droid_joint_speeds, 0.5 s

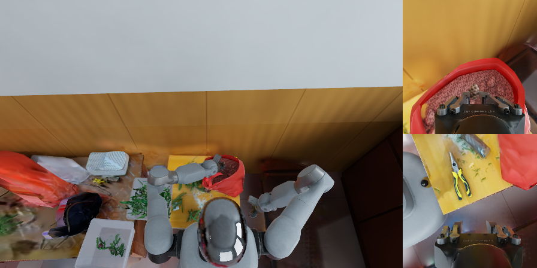R joints 20 48 -129 105 73 -14 11, 273 -259 118, 8 15 -98, 90 -43 0, 48. L joints 3 -74 74 -67 -94 22 -23, 606 -87 200, 49 -36 -79, -59 -81 0, 20. Camera -115 40 1658, 56 2 -83, -1 -100 -3

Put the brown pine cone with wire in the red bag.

[0.00, 0.00, 0.00, 0.00, 0.00, 0.00, 0.00, 0.53, 0.14, -0.29, 0.06, 0.58, 0.09, -0.10, 0.30, 1.00]
